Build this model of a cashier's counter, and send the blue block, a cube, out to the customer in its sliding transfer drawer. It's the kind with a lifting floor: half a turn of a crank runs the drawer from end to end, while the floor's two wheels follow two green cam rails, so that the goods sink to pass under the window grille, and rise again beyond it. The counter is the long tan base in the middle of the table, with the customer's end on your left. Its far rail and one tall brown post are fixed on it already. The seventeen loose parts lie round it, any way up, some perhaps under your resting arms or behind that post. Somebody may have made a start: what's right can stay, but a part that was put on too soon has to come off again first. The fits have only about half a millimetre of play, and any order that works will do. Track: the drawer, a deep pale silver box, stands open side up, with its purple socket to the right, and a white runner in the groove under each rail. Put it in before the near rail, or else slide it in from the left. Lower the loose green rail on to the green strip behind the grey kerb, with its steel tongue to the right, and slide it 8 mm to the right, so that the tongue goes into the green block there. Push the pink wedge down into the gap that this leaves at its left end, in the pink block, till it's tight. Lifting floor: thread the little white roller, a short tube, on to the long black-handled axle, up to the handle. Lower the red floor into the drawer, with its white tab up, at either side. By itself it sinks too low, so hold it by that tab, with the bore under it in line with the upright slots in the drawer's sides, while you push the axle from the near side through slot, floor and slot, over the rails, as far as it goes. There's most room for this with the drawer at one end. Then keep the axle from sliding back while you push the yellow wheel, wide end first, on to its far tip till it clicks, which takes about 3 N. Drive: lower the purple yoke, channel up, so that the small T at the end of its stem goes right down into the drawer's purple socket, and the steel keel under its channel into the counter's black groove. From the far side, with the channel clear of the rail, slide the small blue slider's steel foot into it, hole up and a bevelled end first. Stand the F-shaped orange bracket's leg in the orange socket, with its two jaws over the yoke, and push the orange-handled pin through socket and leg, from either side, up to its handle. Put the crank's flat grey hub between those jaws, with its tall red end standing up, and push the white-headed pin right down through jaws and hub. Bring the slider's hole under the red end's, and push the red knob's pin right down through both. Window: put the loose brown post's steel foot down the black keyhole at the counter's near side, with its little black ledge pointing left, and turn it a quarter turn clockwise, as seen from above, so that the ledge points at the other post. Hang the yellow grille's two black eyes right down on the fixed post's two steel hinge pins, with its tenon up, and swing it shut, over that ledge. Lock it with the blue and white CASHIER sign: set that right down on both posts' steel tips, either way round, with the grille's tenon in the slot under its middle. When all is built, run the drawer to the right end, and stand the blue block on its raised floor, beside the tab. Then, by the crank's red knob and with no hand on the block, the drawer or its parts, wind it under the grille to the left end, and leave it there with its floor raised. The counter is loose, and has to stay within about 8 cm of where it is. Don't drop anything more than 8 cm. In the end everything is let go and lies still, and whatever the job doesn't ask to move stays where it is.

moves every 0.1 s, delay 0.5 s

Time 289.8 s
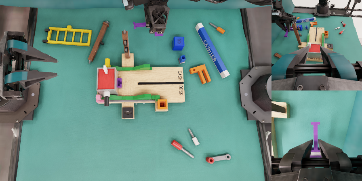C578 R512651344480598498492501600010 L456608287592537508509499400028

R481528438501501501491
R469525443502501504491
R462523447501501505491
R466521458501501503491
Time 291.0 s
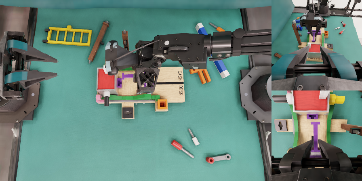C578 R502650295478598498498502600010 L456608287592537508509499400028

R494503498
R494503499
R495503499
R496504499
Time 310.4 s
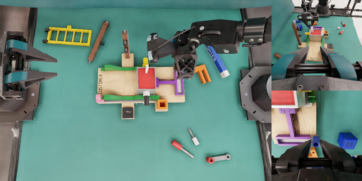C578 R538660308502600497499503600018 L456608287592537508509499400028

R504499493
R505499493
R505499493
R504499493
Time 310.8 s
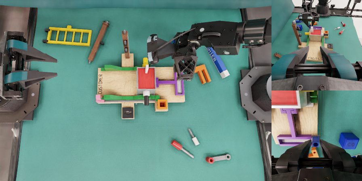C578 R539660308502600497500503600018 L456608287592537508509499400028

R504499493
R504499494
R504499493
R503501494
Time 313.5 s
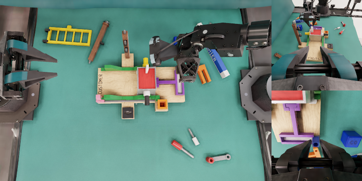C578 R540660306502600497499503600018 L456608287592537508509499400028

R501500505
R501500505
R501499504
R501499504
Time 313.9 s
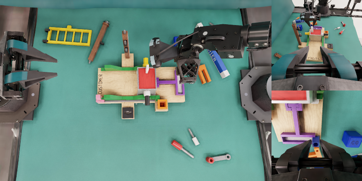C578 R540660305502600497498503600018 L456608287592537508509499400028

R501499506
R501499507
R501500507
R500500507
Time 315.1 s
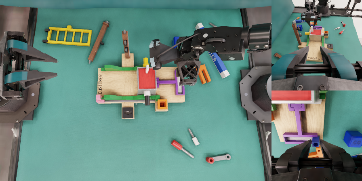C578 R540660304502600497499503600018 L456608287592537508509499400028

R500500497
R500500493
R500500490
R500501487
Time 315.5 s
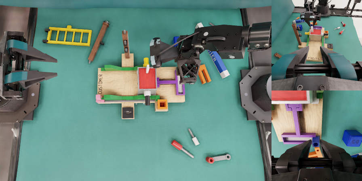C578 R541660305502600497500503600018 L456608287592537508509499400028

R500501486
R501501485
R501501481
R500501477
R500501474
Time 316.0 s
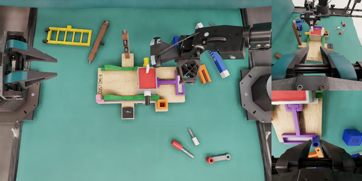C578 R541659304502600498502502600018 L456608287592537508509499400028

R500501473
R500501474
R499501474
R499501474
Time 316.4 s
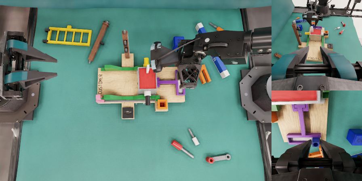C578 R541660300502600498502502600018 L456608287592537508509499400028

R499501473
R499501479
R500501487
R500501493
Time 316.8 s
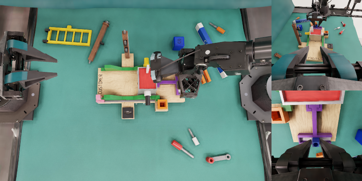C578 R541660293502600498502502600018 L456608287592537508509499400028

R500501494
R500501494
R500501494
R500501496
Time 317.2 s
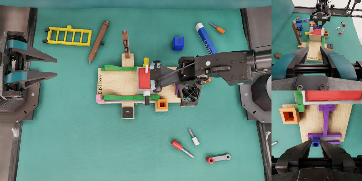C578 R540660287502600498501502600018 L456608287592537508509499400028

R500501497
hold
hold
hold
hold
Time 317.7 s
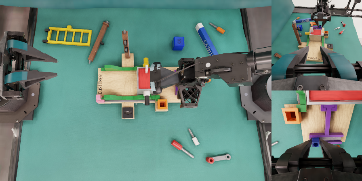C578 R540660286502600498500502600018 L456608287592537508509499400028

hold
hold
R500501499500499500514
R500500500500499500513
R500500499500499500510
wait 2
R501501502
R498497502500500501500
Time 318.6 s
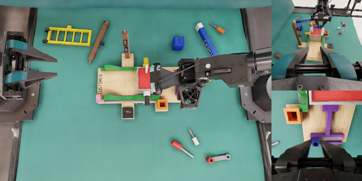C578 R540660285502600498500502600024 L456608287592537508509499400028

R494492502500500503500
R495488502
R497484502
R494478503500501503500
R491475503500501504500
R499477504500501502500
R510481503500501499500
R519489516500496498500
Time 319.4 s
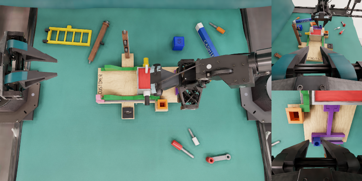C578 R540659285501600498499502600029 L456608287592537508509499400028

R527497528500491497500
R533506540500488497500
R536511545499486497500
R525510545500486501500
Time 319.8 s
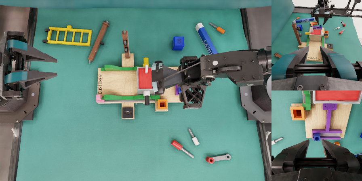C578 R541653285501600498499502600029 L456608287592537508509499400028

R515508544501487504500
R507504528501493503500
R504502512
R501501502
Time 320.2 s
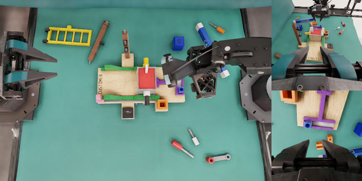C578 R550652294505600498485503599029 L456608287592537508509499400028

hold
hold
hold
hold
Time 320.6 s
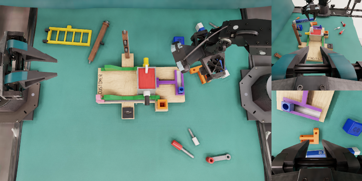C578 R555655306503600498472502596029 L456608287592537508509499400028

R504516499499500497500
R507532497498500493500
R505533498499499494500
R502526499500499497500
R500520499
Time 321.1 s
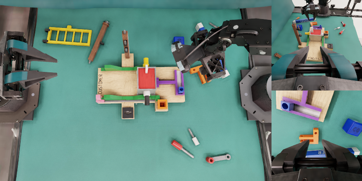C578 R555655306503600499471502596029 L456608287592537508509499400028

R499517498
R498514498501500500500
R497511499501501501500
R497507499
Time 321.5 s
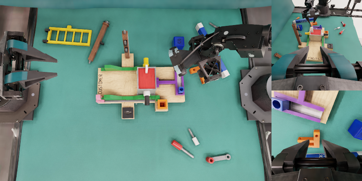C578 R557663306508600498471504596029 L456608287592537508509499400028

R498505499
R500504498
R500502499
R500502498
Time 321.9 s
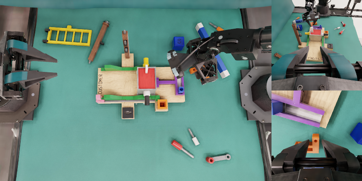C578 R556668307507600499471503596029 L456608287592537508509499400028

R501502499
R501502499
hold
hold
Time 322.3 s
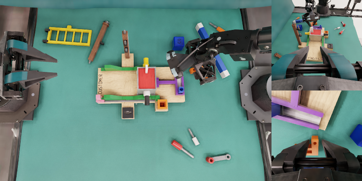C578 R555670307506600499471503596029 L456608287592537508509499400028

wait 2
R500500500500500501470
R500500500500500501470
R500500500500500500483
R500500500500500500483
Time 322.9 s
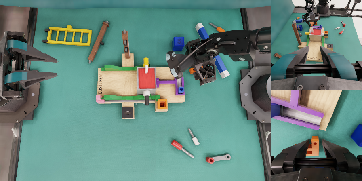C578 R555670307506600499472503596029 L456608287592537508509499400028

R500500500500500500483
hold
hold
hold
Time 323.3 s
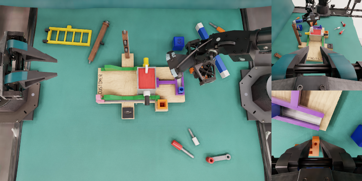C578 R555670307506600499471503596018 L456608287592537508509499400028

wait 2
L516488501502502508500
L532476502504505517500
L541474498505512522500
L542478495504516524500
L540482492501521521500
L538483488499525519500
L534483487497527514500
L531481486495529510500
L527481487494530505500
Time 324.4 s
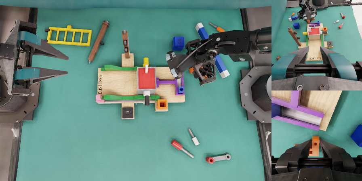C578 R555670307506600499472503596018 L467602286583556501497506400028

L524479488493531501500
R493491502501500504490 L520479492493531498500
R486481505503500508490 L517477494492531495500
R486468503504496509490 L512476497492529492500
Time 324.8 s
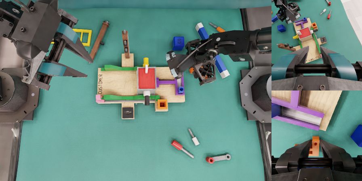C578 R555670307506600499471503596018 L480599281564574478464503407028

R491460500504493506490 L508476498492527490500
R485455498508484508490 L504478499493522490500
R477454498512477511490 L502480500493517491500
R470456497514473513490 L502481501494515491500
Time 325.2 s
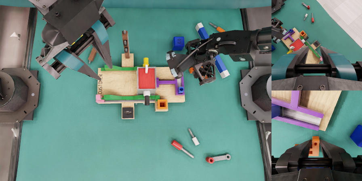C578 R555669307504600500472502596018 L489595277547573450431495428028

R468457496515473513490 L502482503494514491500
R463457496516474513490 L501482504495513490500
R460456495516474513490 L501482505495513490500
R456455493516474513490 L501483505494513489500
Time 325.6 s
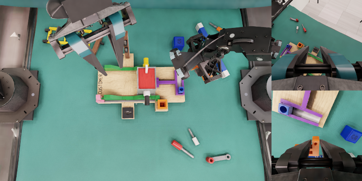C578 R551657306496600506460493591018 L493590276534564431412497453028

R452454492516474514490 L501483505494513489500
R450453489517474515490 L501484507494513488500
R448451487517475515490 L500484507495512488500
R448448483517475516490 L500485509494512488500
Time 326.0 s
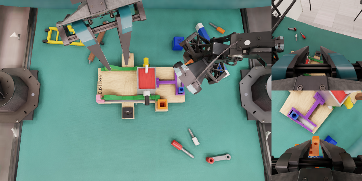C578 R541644303479596519435472570018 L495588278527557422405502468028

R448447480518476515490 L501487509494512488500
R451444477518476516490 L500487510494512487500
R455440474518476517490 L500487509495511487500
R462438471519477517490 L502490514493514484500
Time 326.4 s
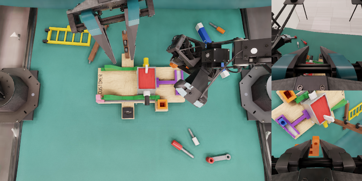C578 R527631299458587526422451539018 L497586280520549415402511483028

R468437468519478517490 L505493517492517481500
R477448468518480514490 L502494518491517480500
R484459469517482511490 L498492515491517479500
R491470481511489507490 L495488509495511485500
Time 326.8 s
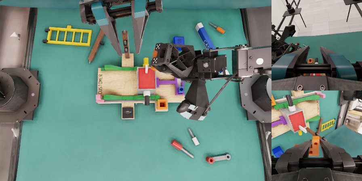C578 R511614290436572526426433502018 L499586284514540410403522495028

R494479491505495505490 L493486503498505492500
R496484500501500504490 L492484500500502495500
R497485502500500504490 L492485500500501496500
R497485502500501504490 L493485499500501496500
